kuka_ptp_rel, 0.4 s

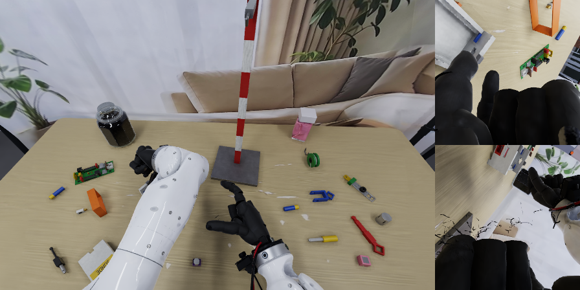R joints -104 -69 58 -97 -23 -6 -20, 385 -6 117, 27 96 7, -95 26 20, 97, tips -39 -76 210, -22 -215 207, -4 -128 129, 4 -129 100, 23 -132 101. L joints 64 -102 -78 -64 145 22 -66, 519 215 81, -17 20 -97, 66 75 4, 21, tips -11 146 193, -1 166 184, -21 139 96, -6 135 87, 10 128 81. Camera 161 -12 621, 68 1 -74, 0 -100 -1

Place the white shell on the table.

L: PTP_REL {A1 -2.58, A2 -0.37, A3 0.85, A4 4.01, A5 -1.19, A6 2.74, A7 -3.38}
L: GRIP(19.7)
